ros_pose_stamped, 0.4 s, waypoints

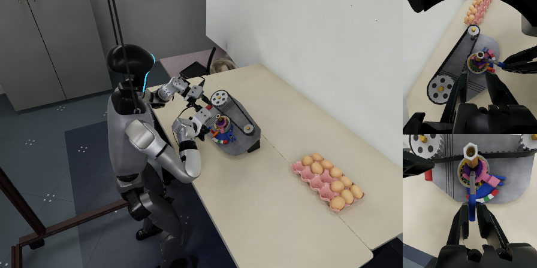R 281 -12 98, 75 32 -58, 29 -95 -15, 12. L 309 47 163, 65 -50 -57, -76 -47 -45, 31. Camera -68 -805 863, 28 68 -67, 93 -38 0
right_pose: {position: {x: 0.2807, y: -0.0117, z: 0.0976}, orientation: {x: -0.884, y: -0.096, z: -0.437, w: 0.134}}
right_gripper: {position: 0.0121}
left_pose: {position: {x: 0.3093, y: 0.0469, z: 0.1627}, orientation: {x: 0.722, y: -0.513, z: 0.465, w: 0.017}}
left_gripper: {position: 0.0312}

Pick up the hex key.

right_pose: {position: {x: 0.2805, y: -0.0131, z: 0.1020}, orientation: {x: -0.898, y: -0.099, z: -0.408, w: 0.133}}
right_gripper: {position: 0.0000}
left_pose: {position: {x: 0.3093, y: 0.0511, z: 0.1659}, orientation: {x: 0.721, y: -0.514, z: 0.464, w: 0.018}}
left_gripper: {position: 0.0315}
